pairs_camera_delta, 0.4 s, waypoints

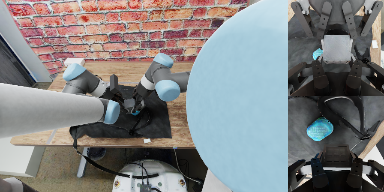R -57 51 694, -48 66 58, 19 72 -67, 49. L -96 49 681, 57 47 67, 19 72 -67, 49. Camera 654, -1 -68 -73

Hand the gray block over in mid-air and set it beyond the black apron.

R: position x=+7 y=-9 z=-8 rotation rx=+0.0 ry=+0.1 rz=+0.1 grip=+36 | L: position x=-25 y=-4 z=+2 rotation rx=+0.0 ry=+0.1 rz=+0.0 grip=-39
